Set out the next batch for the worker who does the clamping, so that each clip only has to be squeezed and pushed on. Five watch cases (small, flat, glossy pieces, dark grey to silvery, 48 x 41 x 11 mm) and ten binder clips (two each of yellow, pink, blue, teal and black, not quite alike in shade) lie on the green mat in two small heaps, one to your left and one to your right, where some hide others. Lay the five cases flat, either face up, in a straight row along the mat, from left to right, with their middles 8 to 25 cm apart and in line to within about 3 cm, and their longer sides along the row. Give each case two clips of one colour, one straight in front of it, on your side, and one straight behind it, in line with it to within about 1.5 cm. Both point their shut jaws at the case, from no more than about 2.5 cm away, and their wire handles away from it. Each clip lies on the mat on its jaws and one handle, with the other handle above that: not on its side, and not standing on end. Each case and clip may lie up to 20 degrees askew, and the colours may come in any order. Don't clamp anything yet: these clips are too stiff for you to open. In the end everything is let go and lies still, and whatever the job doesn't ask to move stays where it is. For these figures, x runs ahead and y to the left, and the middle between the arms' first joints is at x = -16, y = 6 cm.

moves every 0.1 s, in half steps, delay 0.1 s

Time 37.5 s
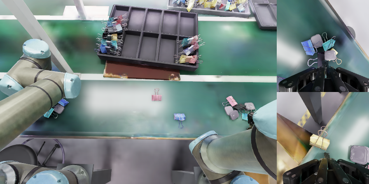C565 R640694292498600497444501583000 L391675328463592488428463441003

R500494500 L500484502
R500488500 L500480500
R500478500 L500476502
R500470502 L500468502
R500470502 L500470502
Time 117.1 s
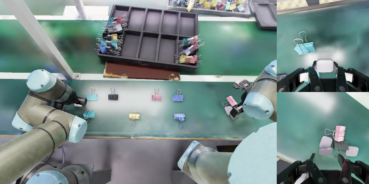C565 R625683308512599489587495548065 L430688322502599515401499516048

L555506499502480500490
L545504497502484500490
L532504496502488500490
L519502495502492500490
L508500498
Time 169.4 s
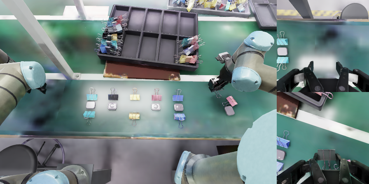C565 R598677340500600498596500528052 L389663327500600500400500502065

R324500540500512500490
R315502528500512500490
R309502512500514500490
R304502497502514500490
R304502483502514500490
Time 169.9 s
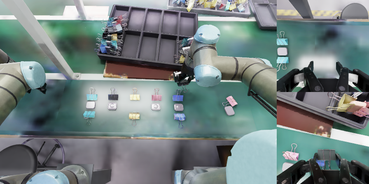C565 R553677346501600499599500517052 L389663327500600500400500502065

R303502469500512500490
R310502457500514502490
R315504443500512502490
R326506432500512502490
R335504424500510500490
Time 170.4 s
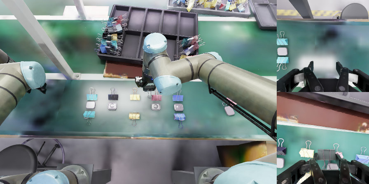C565 R514678337500600500600500508052 L389663327500600500400500502065

R350504418500512500490
R364504416500510500490
R383506418500510500490
R398504422499508502490
R417504430499506502490
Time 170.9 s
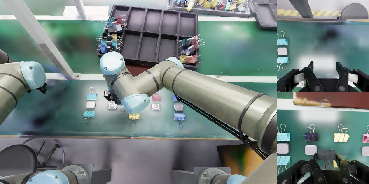C565 R483679319500600500600500500052 L389663327500600500400500502065

R432504443500504502490
R450504457500504500490
R471502474
R487500491
R497500497
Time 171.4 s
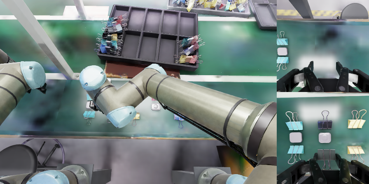C565 R471679308499600500600501496052 L389663327500600500400500502065

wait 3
R500512500
R498520500
R500524500
R500522500
R502522500
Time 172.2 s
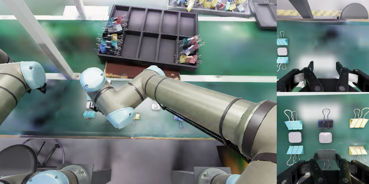C565 R470682308499600500600501496052 L389663327500600500400500502065

R500522500
R500518500
R500516500
R502516500
R502516500
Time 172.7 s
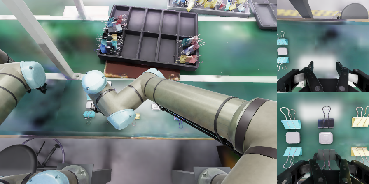C565 R470686308499600500600501496052 L389663327500600500400500502065

R500514500
R500512500
R502510500
R502510500
R500508500
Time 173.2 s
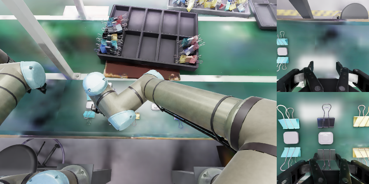C565 R470688308499600500600501496052 L389663327500600500400500502065

R500508500
R500508500
R500508500
R502508500
R502508500
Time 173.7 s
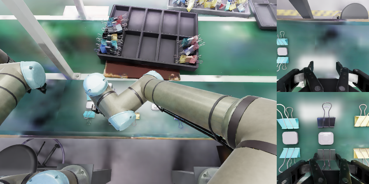C565 R470689308499600500600501496052 L389663327500600500400500502065

R502508500
R500508500
R500508500
R500508500
R502508500
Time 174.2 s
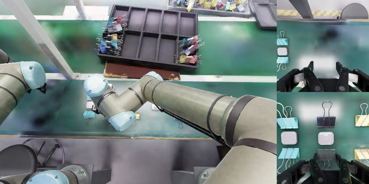C565 R470691308499600500600501496052 L389663327500600500400500502065

R502508500
R502506500
R500504500
hold
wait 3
R500502500500500500514
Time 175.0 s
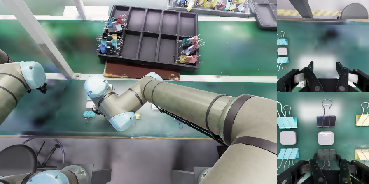C565 R470692308499600500600501496052 L389663327500600500400500502065

R500502500500500500513
R500500500500500500513
R502500500500500500508
hold
hold
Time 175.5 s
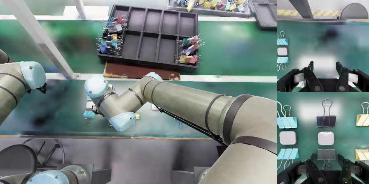C565 R470692308499600500600501496064 L389663327500600500400500502065

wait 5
R500488500
R500476500
R500466500
R498478500
R498480500
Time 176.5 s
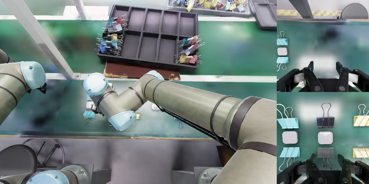C565 R471688308499600500600501496064 L389663327500600500400500502065

R498482500
R500474500
R500474500
R500474500
R498474500
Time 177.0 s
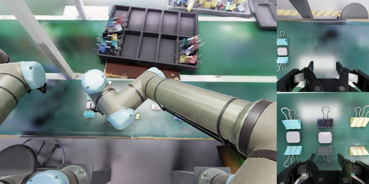C565 R471683308499600500600501496064 L389663327500600500400500502065

R498484500
R498492500
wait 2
R506500507
R525498527500506500500
R557498554500514500500
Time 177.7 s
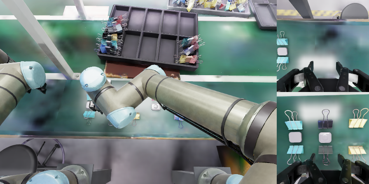C565 R471681309499600500600501496064 L389663327500600500400500502065

R590498581500522500500
R622500600502526500500
R652498613502532500500
R683498613502536500500
R708498609500540500500
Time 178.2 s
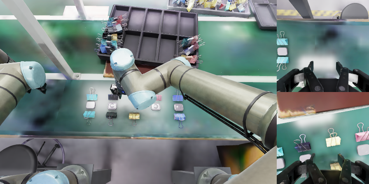C565 R495680329499600501597501477064 L389663327500600500400500502065

R728498596502544500500
R744498579501548498500
R753500556501548498500
R759502532500548498500
R756502508500548500500
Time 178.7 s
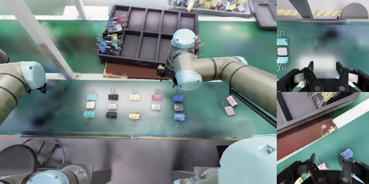C565 R548680348500600502583501445064 L389663327500600500400500502065

R745502484502548500500
R730502463502546500500
R709504446501544498500
R686504437500540498500
R658506432500536498500
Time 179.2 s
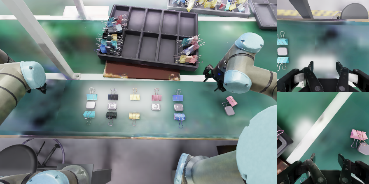C565 R601680342502600502558501419064 L389663327500600500400500502065

R632504432500530500500
R602504439500526500500
R574502451500518500500
R544502469500512500500
R517502485
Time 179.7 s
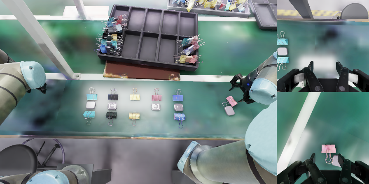C565 R626681329502600502540501408064 L389663327500600500400500502065

R503502497
hold
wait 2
R500512500496500507500
R502522501492500516500
R504518501493500514500
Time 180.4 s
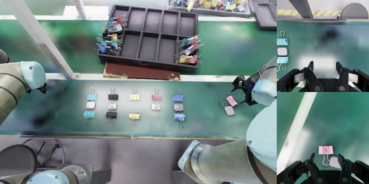C565 R627682328500600501539500408064 L389663327500600500400500502065

R507516502493500514500
R504516501493500514500
R507520502494500516500
R502518501496500509500
R502516500
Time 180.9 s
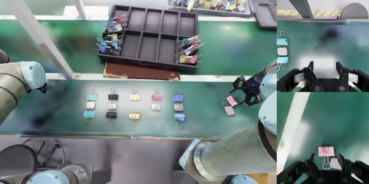C565 R628686328488599495539500408064 L389663327500600500400500502065

R500514500
R500512500500500502500
R500514498
R500514498
R500512498
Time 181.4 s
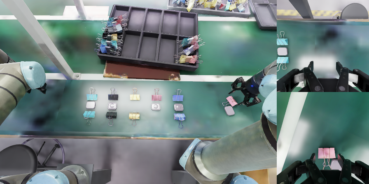C565 R628689328487599495539501408064 L389663327500600500400500502065

R500510498
R498510499
R500508498
R500506500
R500506500
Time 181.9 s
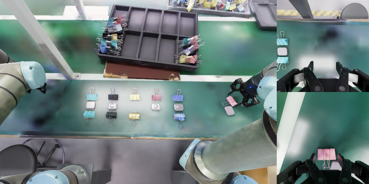C565 R628691328487599495539501408064 L389663327500600500400500502065

R500508500
R498506499
R498506499
R498506499
R500506500
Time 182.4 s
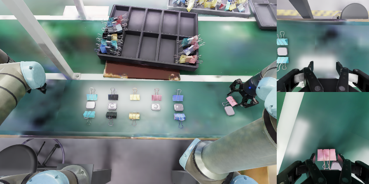C565 R628693328487599495539500408064 L389663327500600500400500502065

R498506500
R498506500
R498506499
R500506498
R500506498
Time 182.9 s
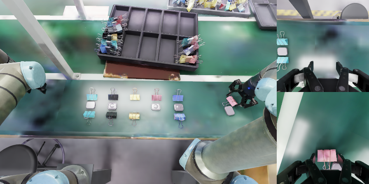C565 R628694328487599495539500408064 L389663327500600500400500502065

R500506500
hold
hold
hold
hold
R500500500500500500460
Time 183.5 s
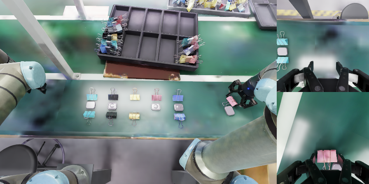C565 R628695328487599495539500408064 L389663327500600500400500502065

R500500500500500500460
R500500500500500500460
R500500500500500500460
R500500500500500500460
R500500500500500500460
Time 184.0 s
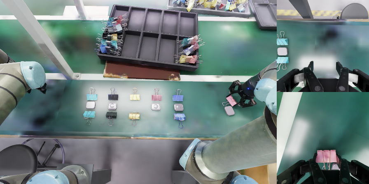C565 R628695328487599495539500408052 L389663327500600500400500502065

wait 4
R500488500
R500476500
R500464500
R502466501
R502470501
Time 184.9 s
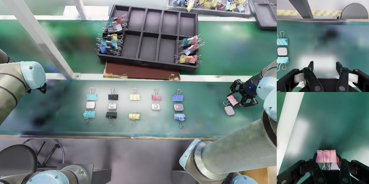C565 R627691328486599495539500408052 L389663327500600500400500502065

R502472501
R502472501
R502472501
R502472501
R502480501
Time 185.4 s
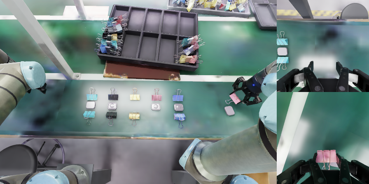C565 R627685328486599495539500408052 L389663327500600500400500502065

R502490501
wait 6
R491498504500496500490
R464498511500488498490
R421498522500476498490
R379498526500464498490
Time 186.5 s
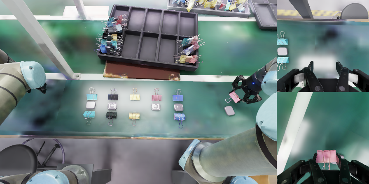C565 R624683329487599494543500410052 L389663327500600500400500502065

R343500523500452500490
R316500513500444498490
R295500497500438498490
R285500481501434498490
R286500459501432498490
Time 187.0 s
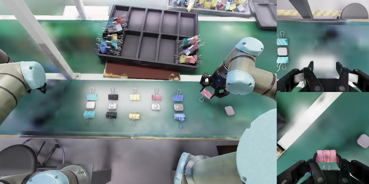C565 R586683333492599490574500433052 L389663327500600500400500502065

R291500439501432498490
R307500422500434498490
R328502415500438498490
R356502412501446498490
R385502417501454498490
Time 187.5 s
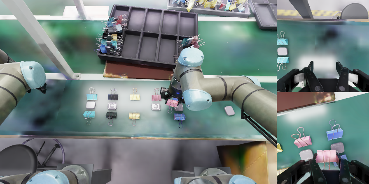C565 R542683318499599489598499478052 L389663327500600500400500502065

R417500432502466500490
R450502455500478500490
R480502476500492500490
R494502493
hold
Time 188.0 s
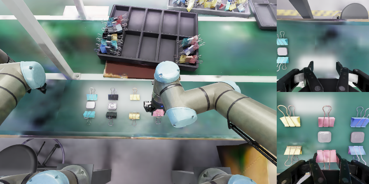C565 R528683307501599490600498498052 L389663327500600500400500502065

hold
hold
R500510498
R500518498
R500522498
R500520498
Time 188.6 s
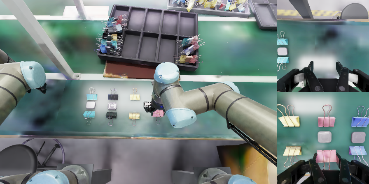C565 R528684307501599490600498498052 L389663327500600500400500502065

R500518498
R501518496
R501516496
R501516498
R500514498
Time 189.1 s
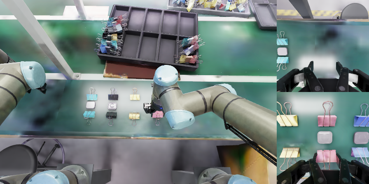C565 R528688307501599490600498498052 L389663327500600500400500502065

R500514498
R501512498
R501512498
R501510498
R500508498
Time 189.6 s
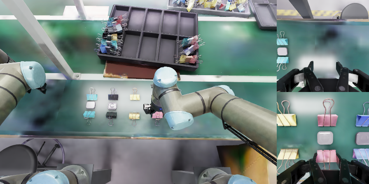C565 R528690307501599490600498498052 L389663327500600500400500502065

R500508498
R501508498
R501508498
R501506498
R500506500
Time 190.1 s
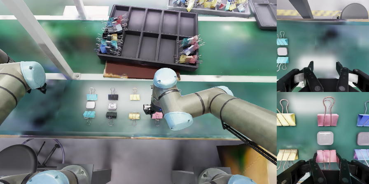C565 R528692307501599490600498498052 L389663327500600500400500502065

R501508498
R501508498
R501508498
R500508500
R501508498
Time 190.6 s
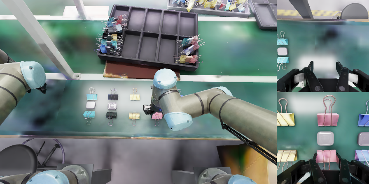C565 R528693307501599490600498498052 L389663327500600500400500502065

R501508498
R501506498
hold
hold
hold
